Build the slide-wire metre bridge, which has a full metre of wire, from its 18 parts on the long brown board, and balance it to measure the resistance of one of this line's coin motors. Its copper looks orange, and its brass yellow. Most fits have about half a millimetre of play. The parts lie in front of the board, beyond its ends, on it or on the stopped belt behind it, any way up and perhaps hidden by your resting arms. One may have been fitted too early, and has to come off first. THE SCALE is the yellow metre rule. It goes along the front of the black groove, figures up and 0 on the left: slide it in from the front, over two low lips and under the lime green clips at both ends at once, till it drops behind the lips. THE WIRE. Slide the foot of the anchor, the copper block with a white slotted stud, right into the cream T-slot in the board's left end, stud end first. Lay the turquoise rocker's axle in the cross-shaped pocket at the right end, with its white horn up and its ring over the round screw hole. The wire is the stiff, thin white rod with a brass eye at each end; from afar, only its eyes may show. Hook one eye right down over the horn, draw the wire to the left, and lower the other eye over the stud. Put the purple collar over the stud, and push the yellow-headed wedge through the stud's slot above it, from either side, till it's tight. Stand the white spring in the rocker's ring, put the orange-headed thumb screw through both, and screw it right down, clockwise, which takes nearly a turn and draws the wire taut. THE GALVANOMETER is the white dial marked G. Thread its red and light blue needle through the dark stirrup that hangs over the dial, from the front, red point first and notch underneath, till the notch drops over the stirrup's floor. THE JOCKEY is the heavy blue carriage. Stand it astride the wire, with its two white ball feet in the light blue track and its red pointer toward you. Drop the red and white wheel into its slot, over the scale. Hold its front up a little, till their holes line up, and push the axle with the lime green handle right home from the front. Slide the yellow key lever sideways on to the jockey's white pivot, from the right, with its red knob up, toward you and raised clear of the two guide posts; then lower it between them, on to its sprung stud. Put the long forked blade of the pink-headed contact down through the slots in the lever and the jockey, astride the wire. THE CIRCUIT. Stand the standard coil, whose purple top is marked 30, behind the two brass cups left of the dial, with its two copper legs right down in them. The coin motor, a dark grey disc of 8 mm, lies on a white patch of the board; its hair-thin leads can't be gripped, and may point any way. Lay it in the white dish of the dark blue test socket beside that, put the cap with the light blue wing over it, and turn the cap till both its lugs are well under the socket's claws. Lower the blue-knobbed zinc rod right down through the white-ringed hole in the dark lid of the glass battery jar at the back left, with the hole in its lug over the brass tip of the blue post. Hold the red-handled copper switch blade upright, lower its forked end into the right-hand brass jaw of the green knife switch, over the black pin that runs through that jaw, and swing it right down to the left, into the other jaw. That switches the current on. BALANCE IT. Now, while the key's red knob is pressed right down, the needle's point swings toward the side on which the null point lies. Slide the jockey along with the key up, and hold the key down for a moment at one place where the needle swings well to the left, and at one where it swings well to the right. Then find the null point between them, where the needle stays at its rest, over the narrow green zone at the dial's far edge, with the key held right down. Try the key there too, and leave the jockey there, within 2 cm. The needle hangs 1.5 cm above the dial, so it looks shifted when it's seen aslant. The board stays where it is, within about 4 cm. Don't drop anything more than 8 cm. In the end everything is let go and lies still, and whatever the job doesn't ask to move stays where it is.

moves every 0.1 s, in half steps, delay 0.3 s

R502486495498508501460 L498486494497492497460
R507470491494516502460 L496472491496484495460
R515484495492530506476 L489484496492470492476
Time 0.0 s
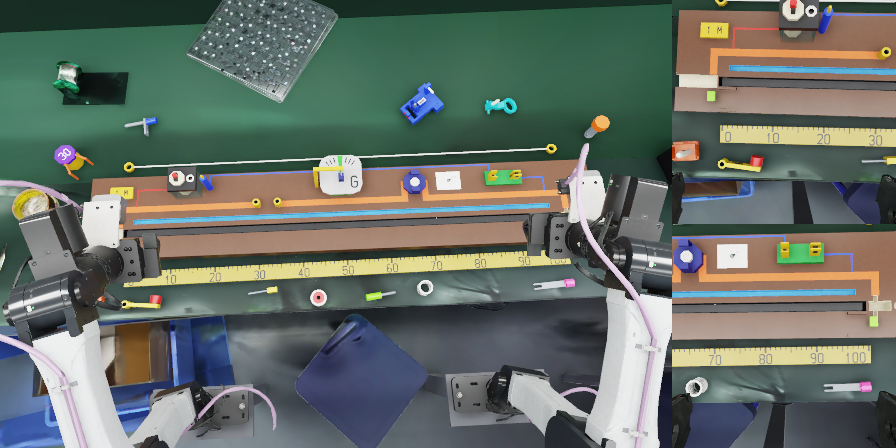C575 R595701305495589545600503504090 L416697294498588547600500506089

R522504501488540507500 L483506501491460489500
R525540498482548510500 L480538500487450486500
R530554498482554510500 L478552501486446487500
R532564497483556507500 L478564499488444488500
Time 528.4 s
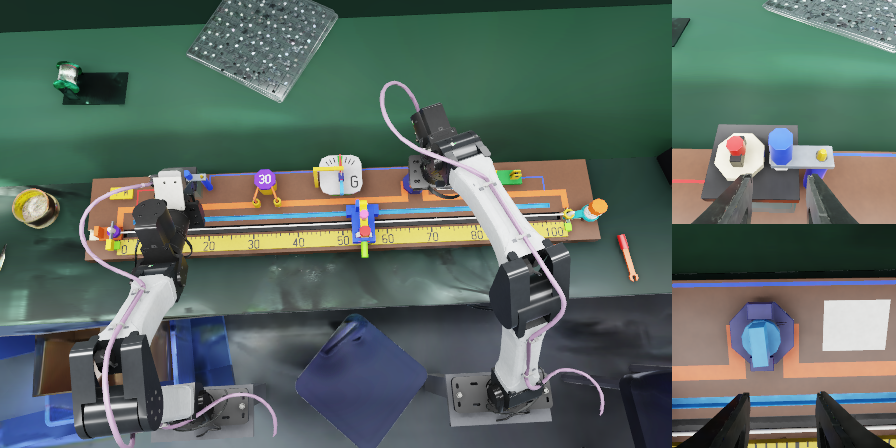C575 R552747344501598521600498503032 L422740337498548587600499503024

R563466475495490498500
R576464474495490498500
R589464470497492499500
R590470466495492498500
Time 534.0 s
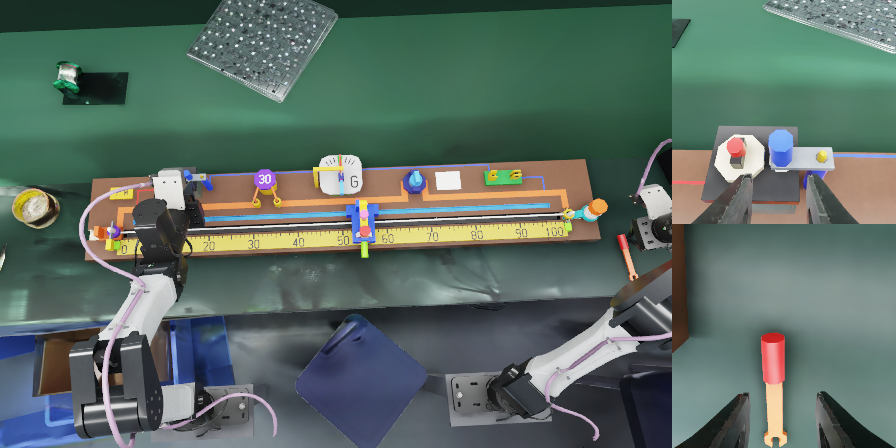C575 R667761315501600508598497518032 L422740338498548588600499503024

hold
hold
hold
R497514499
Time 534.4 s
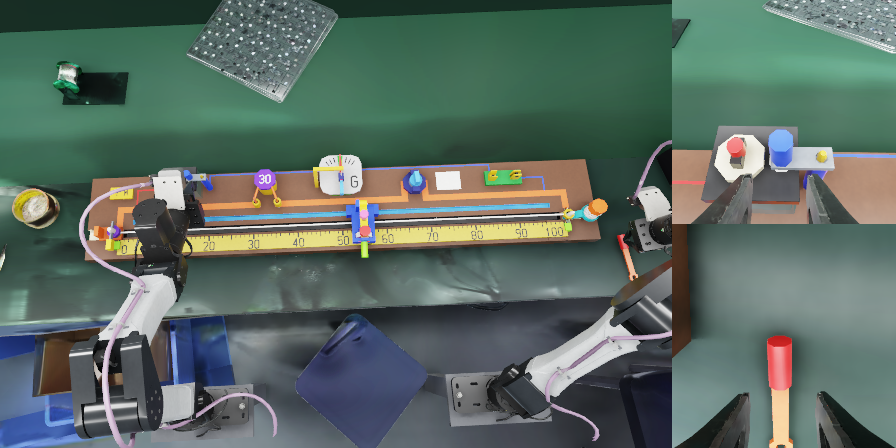C575 R667763314498600508598500518032 L422740338498548588600499503025

R498528501
R496536502497500499500
R501532506
R504528509
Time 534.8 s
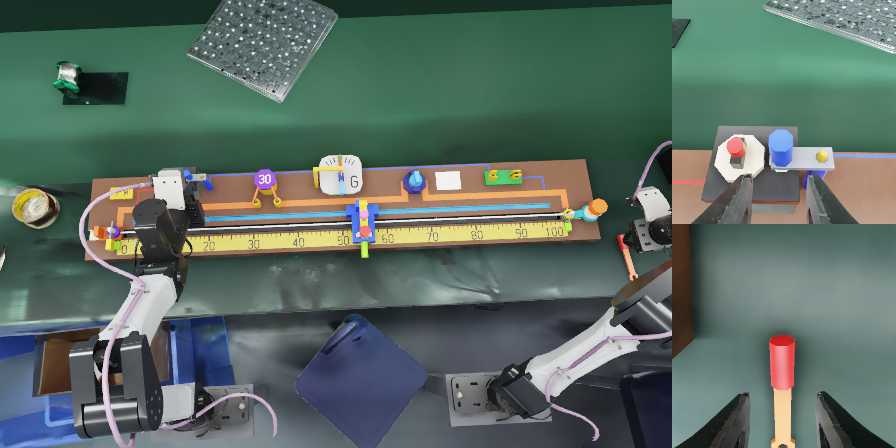C575 R666763314498600507598501518032 L422740338498548588600499503025

R508522509
R508522509
R508522508
R505524507
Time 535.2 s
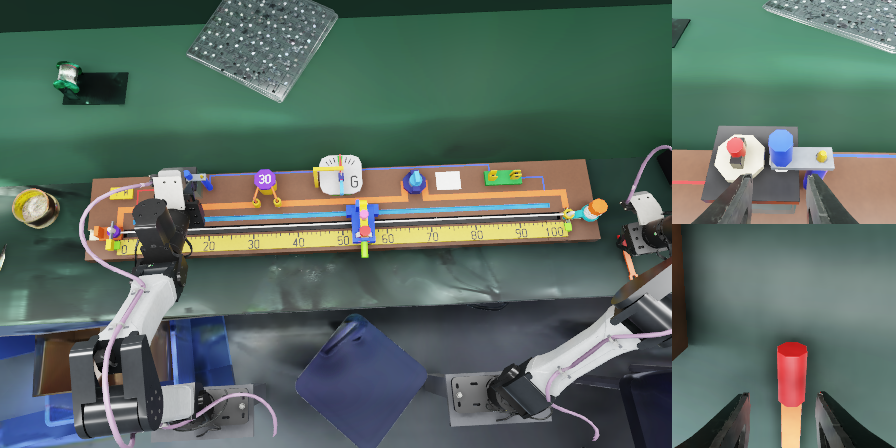C575 R665768313496600506598503518032 L422740338498548588600499503025

R505524507
R508518508
R508512508
R507506506
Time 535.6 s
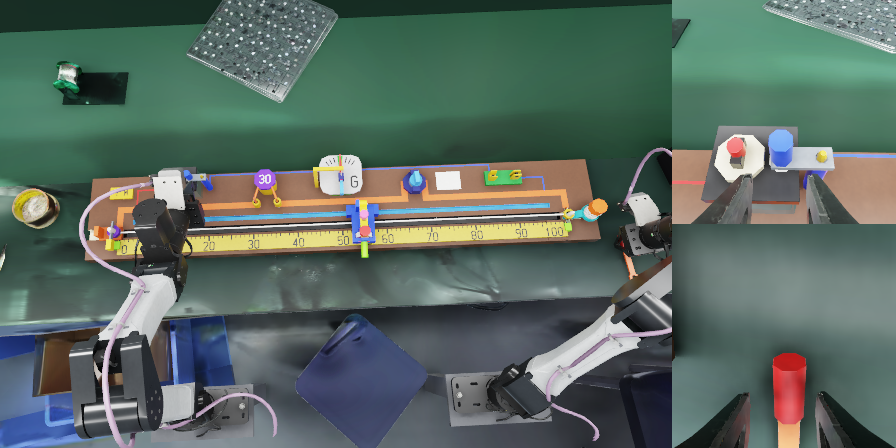C575 R666771313497600506598502518032 L422740338498548588600499503025

R507502506
R504502505
R504502505
R503502503
